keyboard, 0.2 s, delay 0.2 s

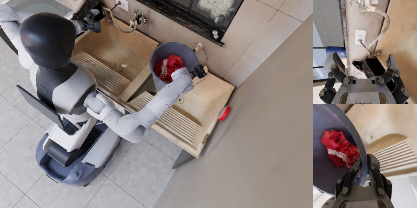R 264 839 562, 31 81 50, 48 32 -82, 8. L -293 872 1064, 71 18 69, 2 96 -27, 126. Camera 1353, 10 89 44, 99 -11 0

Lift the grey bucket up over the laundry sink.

R> a24 r6 w10 q1 j1 x8 L> d18 f1 s13 i7 e3 j2
